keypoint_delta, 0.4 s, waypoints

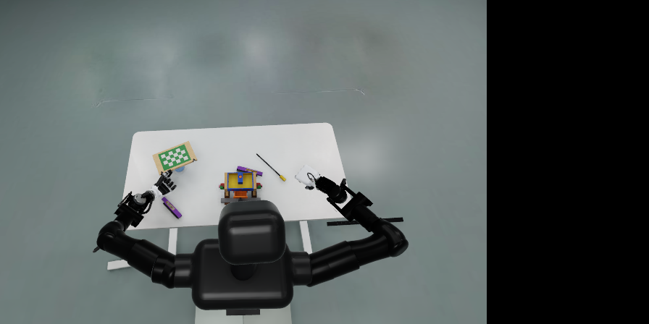R 276 1141 481, -14 98 -10, -59 0 81, 29, tips -45 122 184, -47 172 203, -49 123 148, -68 130 138, -88 137 128. L -369 1198 576, 34 -18 92, -11 97 22, 36, tips 36 107 189, 39 180 200, 43 125 148, 65 130 140, 85 134 133. Camera 1309, 0 88 47, 100 0 0

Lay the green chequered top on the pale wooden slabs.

R500500500504500494496500506t500500500i500499500 L508494521501494499500503500t500501500i500500500
